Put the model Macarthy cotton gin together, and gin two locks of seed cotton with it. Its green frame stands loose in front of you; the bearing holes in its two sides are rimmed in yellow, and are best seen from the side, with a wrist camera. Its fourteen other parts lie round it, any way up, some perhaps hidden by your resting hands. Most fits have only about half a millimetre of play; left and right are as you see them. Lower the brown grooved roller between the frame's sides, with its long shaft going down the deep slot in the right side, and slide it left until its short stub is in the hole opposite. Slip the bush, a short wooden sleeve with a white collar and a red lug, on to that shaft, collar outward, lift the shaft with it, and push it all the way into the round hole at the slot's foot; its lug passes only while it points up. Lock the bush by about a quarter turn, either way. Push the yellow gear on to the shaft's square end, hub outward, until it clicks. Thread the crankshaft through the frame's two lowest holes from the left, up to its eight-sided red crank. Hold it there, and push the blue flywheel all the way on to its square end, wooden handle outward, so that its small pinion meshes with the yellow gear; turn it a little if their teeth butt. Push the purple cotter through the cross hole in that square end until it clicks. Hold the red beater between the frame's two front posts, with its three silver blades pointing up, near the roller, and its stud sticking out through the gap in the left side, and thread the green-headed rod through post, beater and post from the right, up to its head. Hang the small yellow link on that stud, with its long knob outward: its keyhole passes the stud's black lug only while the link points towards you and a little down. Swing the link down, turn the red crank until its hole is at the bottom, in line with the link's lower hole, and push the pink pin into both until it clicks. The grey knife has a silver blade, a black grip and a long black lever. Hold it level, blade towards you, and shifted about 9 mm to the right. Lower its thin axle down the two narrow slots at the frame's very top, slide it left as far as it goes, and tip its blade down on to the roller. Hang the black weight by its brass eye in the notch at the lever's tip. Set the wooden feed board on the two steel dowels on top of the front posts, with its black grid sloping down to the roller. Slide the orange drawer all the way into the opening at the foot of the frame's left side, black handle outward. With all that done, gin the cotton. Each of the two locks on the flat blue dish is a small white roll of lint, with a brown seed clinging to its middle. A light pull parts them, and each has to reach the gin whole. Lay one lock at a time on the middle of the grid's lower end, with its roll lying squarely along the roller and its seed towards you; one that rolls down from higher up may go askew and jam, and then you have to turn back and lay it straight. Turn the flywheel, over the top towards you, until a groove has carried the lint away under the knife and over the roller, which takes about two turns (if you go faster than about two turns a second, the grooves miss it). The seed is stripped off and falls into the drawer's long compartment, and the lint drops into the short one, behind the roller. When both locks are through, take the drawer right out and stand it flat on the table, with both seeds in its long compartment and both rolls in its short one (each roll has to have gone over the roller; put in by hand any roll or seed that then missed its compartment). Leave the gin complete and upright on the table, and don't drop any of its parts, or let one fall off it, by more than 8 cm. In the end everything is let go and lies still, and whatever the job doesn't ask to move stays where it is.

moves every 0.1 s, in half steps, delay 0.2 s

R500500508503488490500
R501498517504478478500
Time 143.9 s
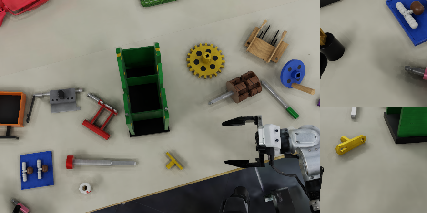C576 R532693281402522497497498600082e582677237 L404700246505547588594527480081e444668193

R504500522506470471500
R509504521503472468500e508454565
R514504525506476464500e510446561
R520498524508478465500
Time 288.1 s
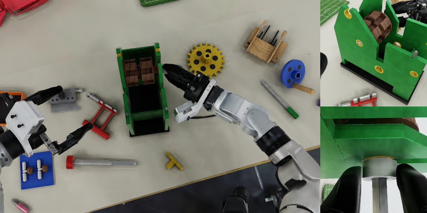C576 R498680322415500553500400501024e566673263 L456655292571533562566501424081e436639219

R501502498498500499476
R501502498500500500476
hold
hold
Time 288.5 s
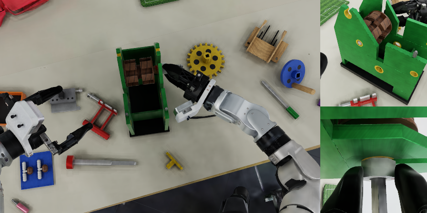C576 R498680322415501553500400502024e566672263 L456655292571533562566501424081e436639219

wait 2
R500502500485500496490
R500502500467500493490
R500500500454500493490
R500500500450500494490
R500502500450500494490
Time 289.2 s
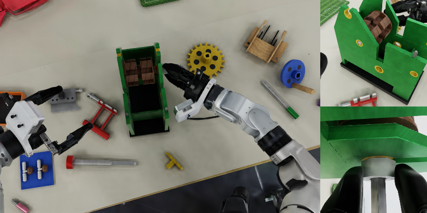C576 R498680322416511553497401516024e567672263 L456655292571533562566501424081e436639219

R500502500450500494490
R500502500450500494490
R501502502450500494490
R501502502450500494490
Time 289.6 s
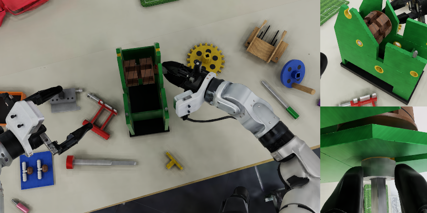C576 R498681322416527548494409540024e566670265 L456655292571533562566501424081e436639219

R501502502450500494490
R501502502450502494490
R501504502450502494490
R501502502450502494490
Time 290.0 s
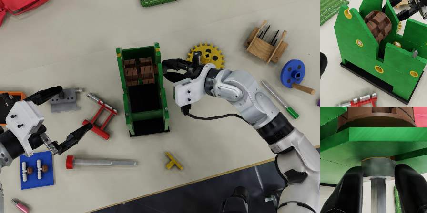C576 R497681322418545535489427567024e563666269 L456655292571533562566501424081e436639219

R501502502450504494490
R501504502450504494490
R501504504450504494490
R501504504450502494490
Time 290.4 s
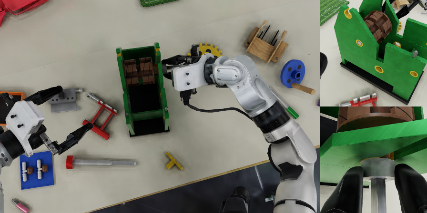C576 R498681321420557520486450585024e558661273 L456655292571533562566501424081e436639219

R501504504452504494490
R503504505470504498490
R503504505486504498490
R501504504
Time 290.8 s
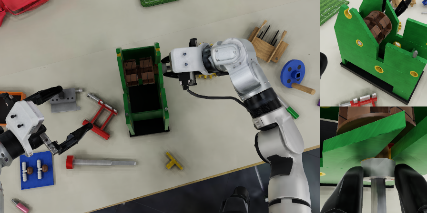C576 R498681321422563503485476596024e552656276 L456655292571533562566501424081e436639219

R501502504
R501502504
R501502504
R501502504
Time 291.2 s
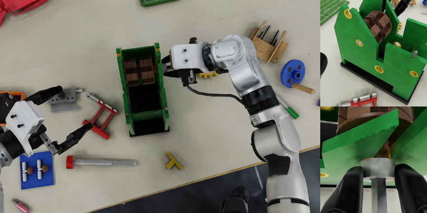C576 R498681321422563502485477596024e550655276 L456655292571533562566501424081e436639219

R501502504
R501502504
R501502504
R501502504
R501502504
R501502504
R501502504502502501514
R501502504502502501512
R499502504500502500510
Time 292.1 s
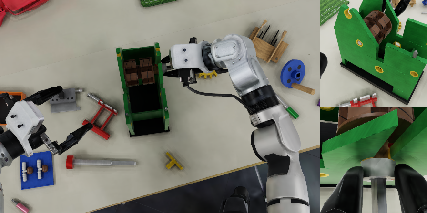C576 R498681321422563502485477596025e550655276 L456655292571533562566501424081e436639219

R497498495
R497496495
R497496497
R518488495504498499500
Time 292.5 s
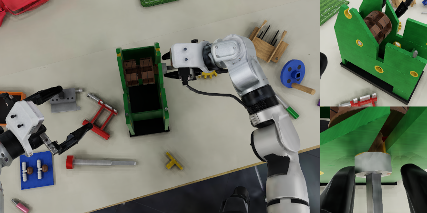C576 R498682322422563504487478597034e551655276 L456655292571533562566501424081e436639219

R540482491506500500500
R539468488520502502500
R519454485532500505500
R502448486540500505507
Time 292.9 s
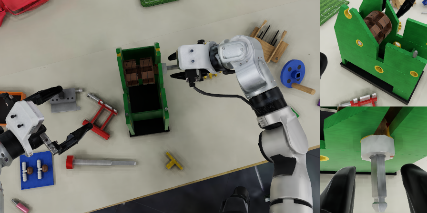C576 R504680321424564507487473595035e556656275 L456655292571533562566501424081e436639219

R498450487542500506507
R499462489543500508500
R503474490543500508500
R505484497545500509500
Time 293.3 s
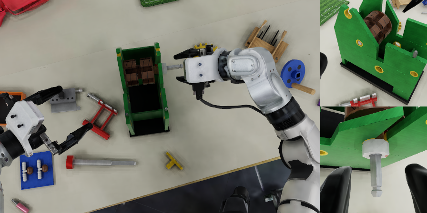C576 R505674319422559522487451586041e565659271 L456655292571533562566501424081e436639219

R506490502545498509500
R508502502547496511500
R508510502546496513500
R495518505544494513500
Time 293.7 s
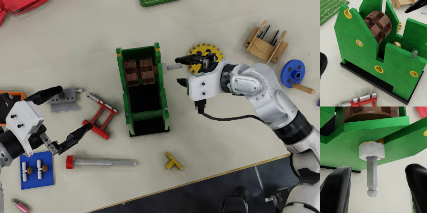C576 R505674318420549534488431572041e570663267 L456655292571533562566501424081e436639219

R485520510538496511500
R485520510525496507500
R487518511512500501500
R486512513
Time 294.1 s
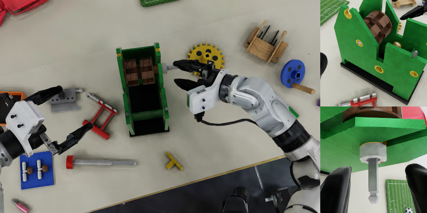C576 R503678318416535540491417554041e571667264 L456655292571533562566501424081e436639219

R484508512
R490508514
R492508512
R493506510
